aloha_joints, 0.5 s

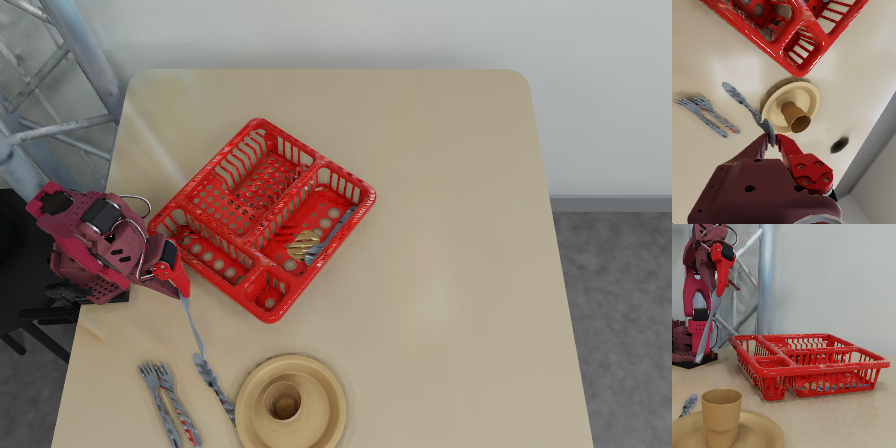R joints 31 -24 -11 94 36, 169 -111 197, 41 -29 -86, 91 6 41, 4. Camera 352 -380 912, 2 44 -90, 100 -6 -1
[0.546, -0.427, -0.196, 1.637, 0.625, 0.03]

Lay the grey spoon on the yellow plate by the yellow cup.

[0.613, -0.272, -0.174, 1.641, 1.027, 0.00]
